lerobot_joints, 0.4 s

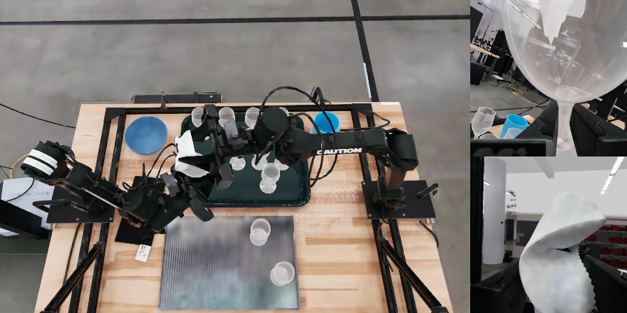R joints -3 108 93 31 -17 2, -11 119 455, -23 94 26, 97 23 5, 39. L joints -21 92 37 82 -55 -4, -4 63 311, 57 -78 24, -79 -45 41, 8. Camera -302 4 1047, 42 1 -91, -1 -100 -1
{"right_j1.pos": -3.1, "right_j2.pos": 107.6, "right_j3.pos": 93.2, "right_j4.pos": 30.6, "right_j5.pos": -17.3, "right_j6.pos": 2.3, "right_grip.pos": 49, "left_j1.pos": -21.0, "left_j2.pos": 92.0, "left_j3.pos": 36.6, "left_j4.pos": 81.5, "left_j5.pos": -55.1, "left_j6.pos": -3.9, "left_grip.pos": 10}

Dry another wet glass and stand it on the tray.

{"right_j1.pos": -3.1, "right_j2.pos": 107.6, "right_j3.pos": 93.2, "right_j4.pos": 30.6, "right_j5.pos": -17.3, "right_j6.pos": 2.3, "right_grip.pos": 44, "left_j1.pos": -17.9, "left_j2.pos": 90.2, "left_j3.pos": 32.2, "left_j4.pos": 83.3, "left_j5.pos": -44.5, "left_j6.pos": -2.8, "left_grip.pos": 0}
